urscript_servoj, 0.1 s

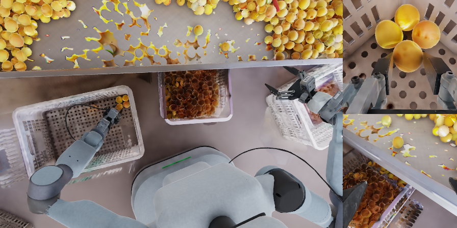R joints -133 51 109 123 51 -34 -51, 304 -447 531, 75 30 -59, 39 -92 3, 101. L joints 5 -46 102 -73 -70 -19 0, 411 187 36, 41 -53 -74, -79 -61 0, 36. Camera 348 91 1318, -6 -13 -99, -34 -93 15
servoj([-2.3158, 0.8818, 1.9080, 2.1443, 0.8890, -0.5938, -0.8936]) # right
rq_move(0) # right
servoj([0.0876, -0.7954, 1.7874, -1.2704, -1.2224, -0.3345, 0.0067]) # left
rq_move(165) # left

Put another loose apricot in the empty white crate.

servoj([0.0941, -0.8123, 1.7826, -1.2523, -1.2307, -0.3311, 0.0098]) # left
rq_move(178) # left
